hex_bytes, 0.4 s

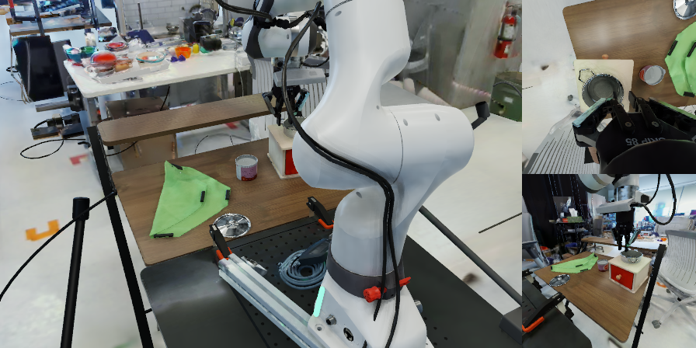R 69 589 1236, -1 100 0, -96 -1 -28, 32. Camera 743, 0 53 85, 100 0 0

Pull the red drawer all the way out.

C1D6FC7AB86564B80482C
